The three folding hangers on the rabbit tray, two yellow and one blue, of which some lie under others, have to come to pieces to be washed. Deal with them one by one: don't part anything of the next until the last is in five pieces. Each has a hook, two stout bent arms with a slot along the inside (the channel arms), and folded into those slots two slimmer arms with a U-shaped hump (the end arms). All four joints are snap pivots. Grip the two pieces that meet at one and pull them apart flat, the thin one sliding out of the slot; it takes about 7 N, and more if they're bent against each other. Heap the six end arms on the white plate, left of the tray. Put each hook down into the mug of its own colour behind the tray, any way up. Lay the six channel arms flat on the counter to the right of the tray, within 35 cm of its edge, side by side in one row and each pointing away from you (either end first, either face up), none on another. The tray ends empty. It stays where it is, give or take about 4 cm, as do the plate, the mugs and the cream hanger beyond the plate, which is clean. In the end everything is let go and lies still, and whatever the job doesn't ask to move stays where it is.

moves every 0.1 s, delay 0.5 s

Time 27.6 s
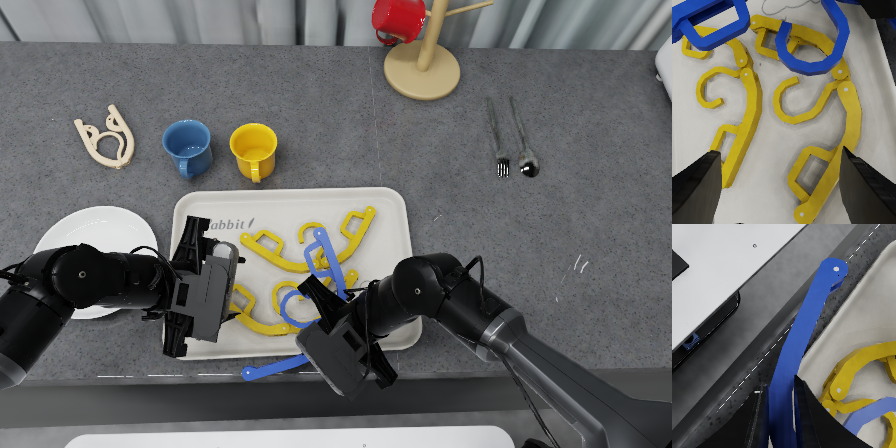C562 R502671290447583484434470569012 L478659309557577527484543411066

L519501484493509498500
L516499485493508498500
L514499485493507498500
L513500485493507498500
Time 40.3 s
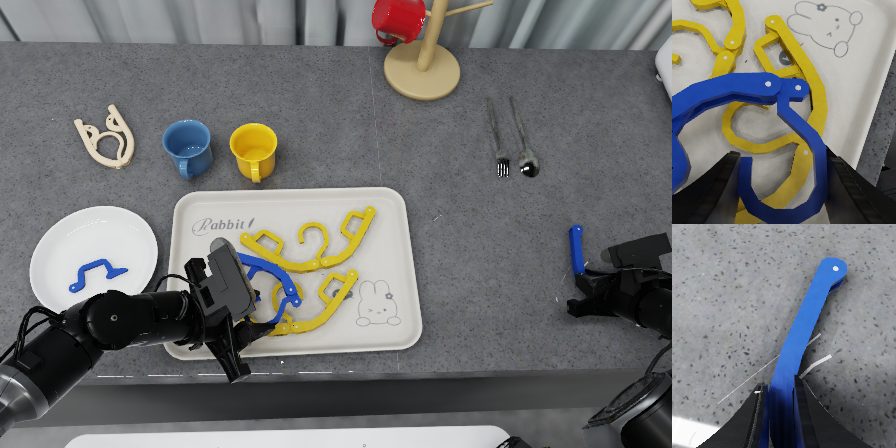C562 R609683325481577561596501528012 L485669303562572531546499411046

hold
hold
hold
hold
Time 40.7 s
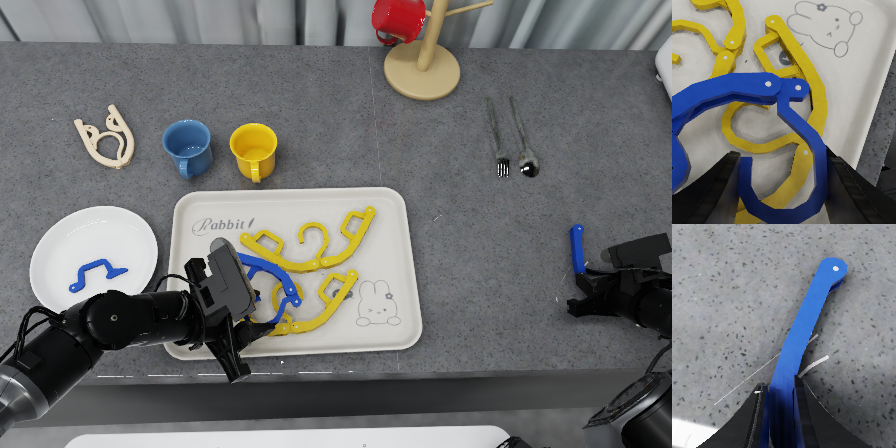C562 R610684325482576562596500528012 L485669303562572531546499411046

R500499500500500500514
R500500500500500500512
R500499500500500500509
hold
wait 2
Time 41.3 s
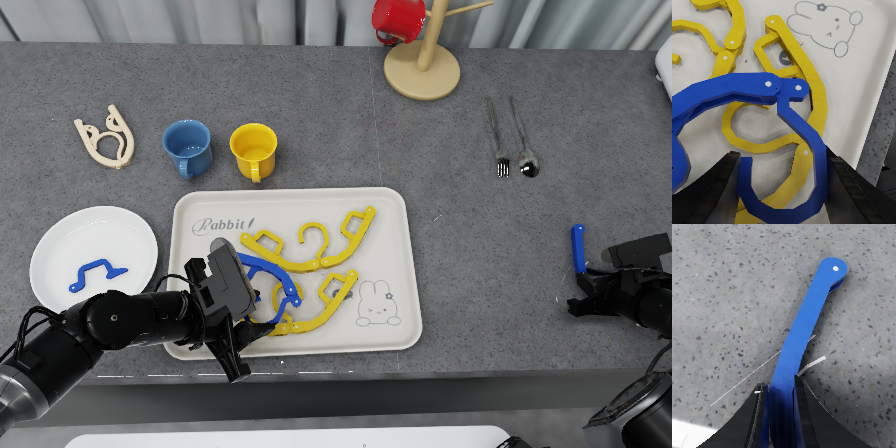C562 R610684325482576562596500527013 L485669303562572531546499411046

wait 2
R499489496502501497500
R498478492504503493500
R485473490504503492500
R472474489502502492500
R463483491499500495500
R458491494498498496500
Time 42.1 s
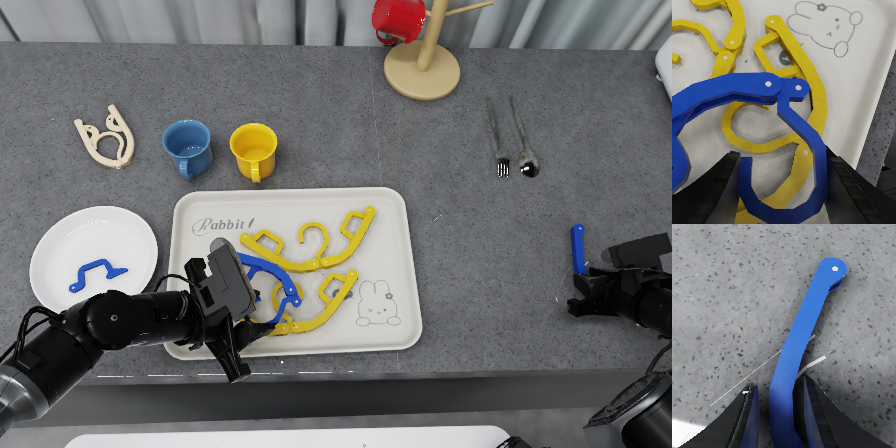C562 R610683325483576562596500527023 L485669303562572531546499411046

R470497497498499498500
R471498498498498498500
R469497499499498497500
R475498500499498497500
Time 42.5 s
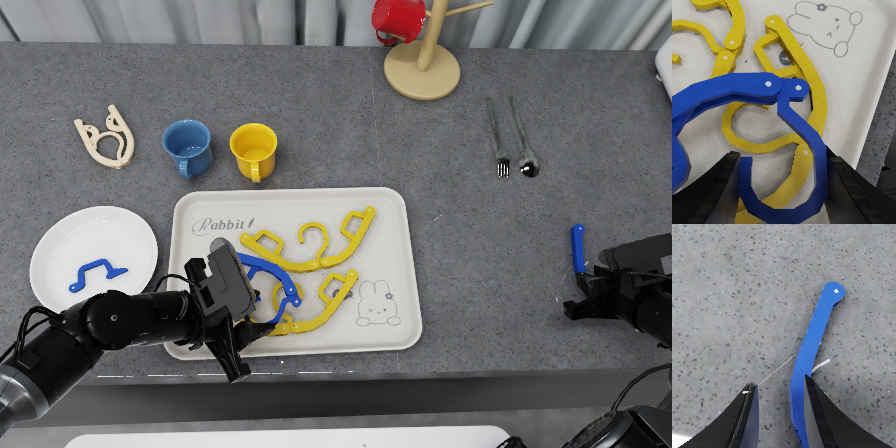C562 R605674322490574566596490525023 L485669303562572531546499411046

R474498500500497497506
R471497500500496497506
R477498501501497497500
R476498501501497498500
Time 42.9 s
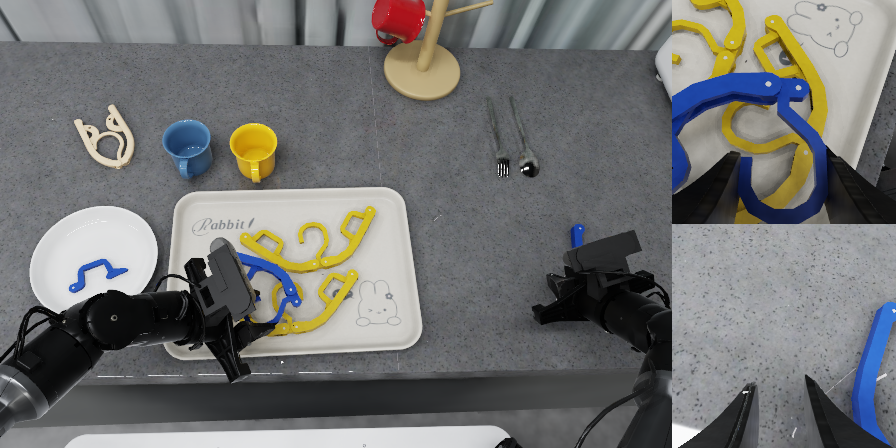C562 R592671320488576564595489531023 L485669303562572531546499411046

R472497502502496497500
R478497503502497497500
R477496504503496498500
R473495504504494498500
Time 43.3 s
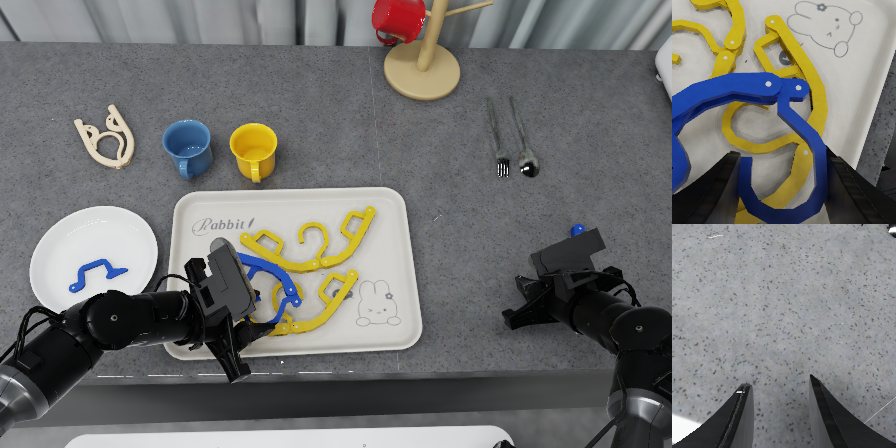C562 R580670319485576563592488538029 L485669303562572531546499411046

R478495505504495498500
R476494506504495499500
R473493507504494499500
R478493508504495499500
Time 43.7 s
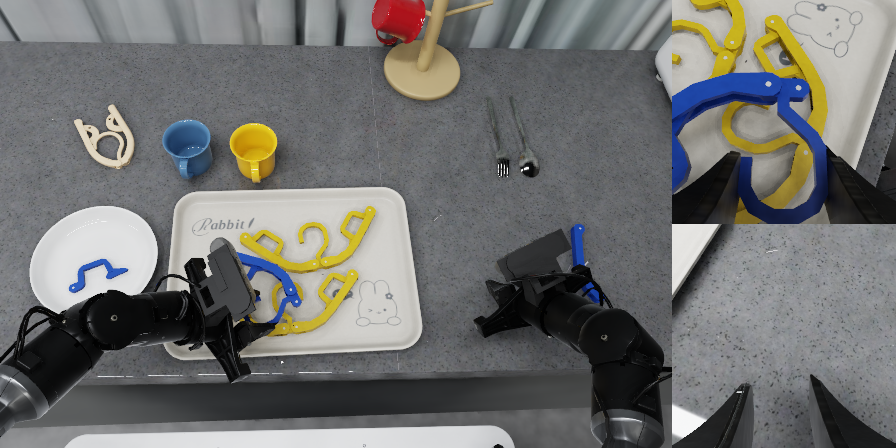C562 R569669317480577561589488545029 L485669303562572531546499411046

R476491510505495499500
R471488511506494500500
R476488512507496500500
R473488513506495500500
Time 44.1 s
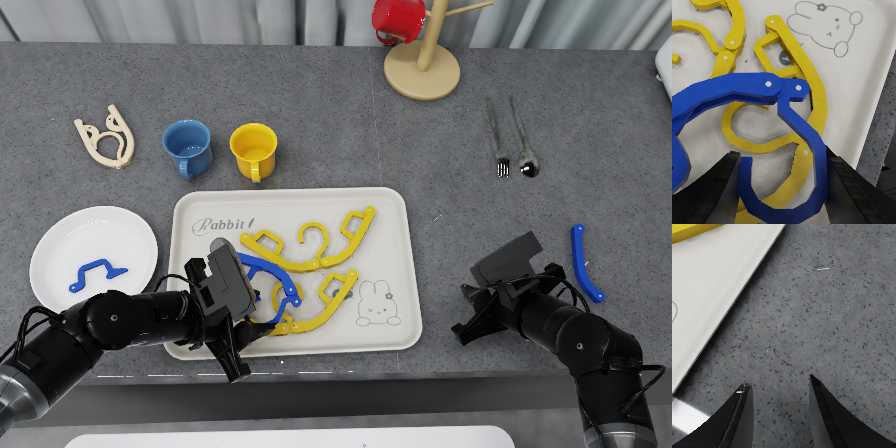C562 R558668315473576559584489553029 L485669303562572531546499411046

R468488514506494501500
R473488515506496501500
R471488515507496502500
R466487514507495502500
